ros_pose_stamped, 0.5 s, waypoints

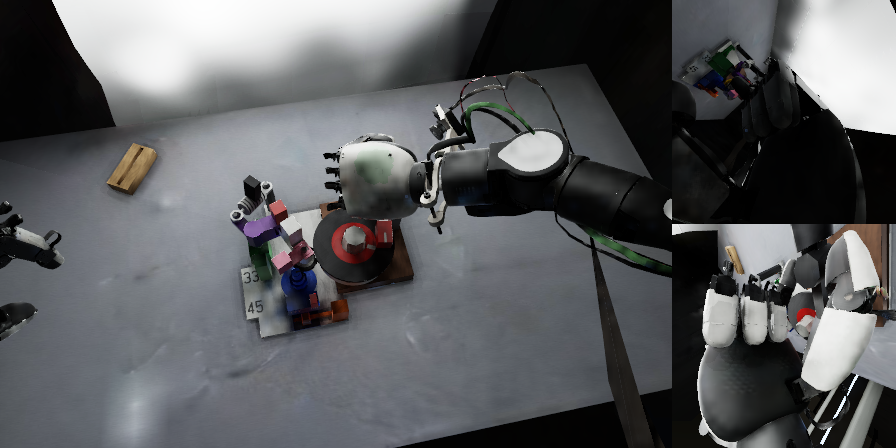R 532 -93 110, 16 -2 -99, -19 -98 -1, 33, tips 43 103 69, 46 45 74, 27 74 5, 40 74 -9, 51 73 -27. L 414 314 191, -20 -64 -74, 79 -56 26, 40, tips 34 -106 71, 35 -39 73, 12 -75 5, 24 -77 -10, 38 -77 -26. Camera 224 18 640, 42 -7 -90, -16 -99 0
right_pose: {position: {x: 0.5322, y: -0.0929, z: 0.1103}, orientation: {x: 0.992, y: -0.096, z: 0.081, w: 0.003}}
right_gripper: {position: 0.0332}
right_thumb: {thumb_x: 0.0429, thumb_y: 0.1031, thumb_z: 0.0692}
right_index: {index_x: 0.0456, index_y: 0.0446, index_z: 0.0741}
right_middle: {middle_x: 0.0268, middle_y: 0.0743, middle_z: 0.0045}
right_ring: {ring_x: 0.0402, ring_y: 0.0743, ring_z: -0.0090}
right_little: {little_x: 0.0514, little_y: 0.0729, little_z: -0.0270}
left_pose: {position: {x: 0.4138, y: 0.3137, z: 0.1911}, orientation: {x: 0.848, y: 0.391, z: -0.242, w: 0.263}}
left_gripper: {position: 0.0403}
left_thumb: {thumb_x: 0.0342, thumb_y: -0.1055, thumb_z: 0.0710}
left_index: {index_x: 0.0350, index_y: -0.0393, index_z: 0.0726}
left_middle: {middle_x: 0.0123, middle_y: -0.0746, middle_z: 0.0049}
left_ring: {ring_x: 0.0242, ring_y: -0.0765, ring_z: -0.0096}
left_little: {little_x: 0.0381, little_y: -0.0775, little_z: -0.0258}

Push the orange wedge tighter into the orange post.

right_pose: {position: {x: 0.5184, y: -0.0929, z: 0.1413}, orientation: {x: 0.992, y: -0.080, z: 0.095, w: -0.004}}
right_gripper: {position: 0.0391}
right_thumb: {thumb_x: 0.0429, thumb_y: 0.1027, thumb_z: 0.0691}
right_index: {index_x: 0.0456, index_y: 0.0453, index_z: 0.0739}
left_pose: {position: {x: 0.4114, y: 0.2759, z: 0.1679}, orientation: {x: 0.772, y: 0.477, z: -0.272, w: 0.321}}
left_gripper: {position: 0.0291}
left_thumb: {thumb_x: 0.0346, thumb_y: -0.1026, thumb_z: 0.0704}
left_index: {index_x: 0.0351, index_y: -0.0418, index_z: 0.0719}
